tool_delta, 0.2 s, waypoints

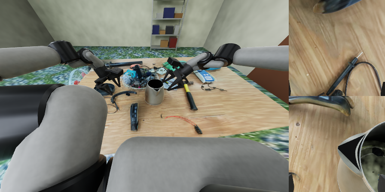R 119 272 352, -72 68 -14, -22 -2 98, 68. L -168 297 345, 34 93 -13, -36 0 -93, 74. Base. Camera 449, -1 71 70, 100 1 0

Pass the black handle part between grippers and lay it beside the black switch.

R464469505498516503501 L510488510492504520502 B500500500
